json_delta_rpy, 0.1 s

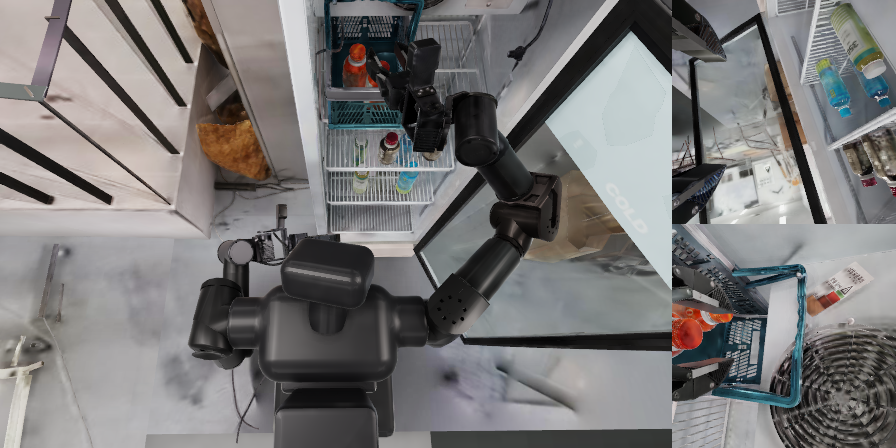R 570 -127 734, 94 26 -22, 26 -97 -1, 53. L 291 -24 225, 19 -93 -31, -26 -35 90, 106. Camera -35 -16 1344, 32 0 -95, -1 -100 0

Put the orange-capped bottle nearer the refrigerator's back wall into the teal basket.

{"right": {"position": {"x": -12.2, "y": 0.7, "z": 2.3}, "rotation": {"roll": -0.1, "pitch": -0.1, "yaw": 1.0}}}
